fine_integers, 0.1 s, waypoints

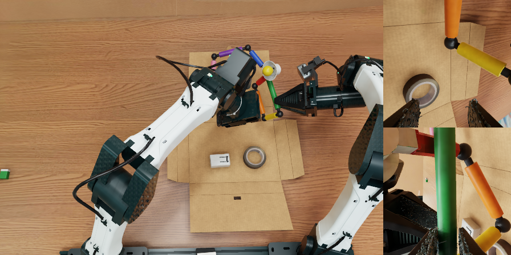R 371 -194 143, 11 93 -35, 10 -36 -93, 13. L 330 -118 132, 0 -54 -84, -3 -84 54, 35. Camera 20 33 895, 36 0 -93, -3 -100 -1
37124,-19403,14265,-19272,-307,-1731,1347,33042,-11838,13224,25699,-413,61,3452

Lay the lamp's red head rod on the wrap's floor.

36925,-18863,14068,-19435,-485,-1566,0,34460,-10599,13483,25273,-3844,2165,3352
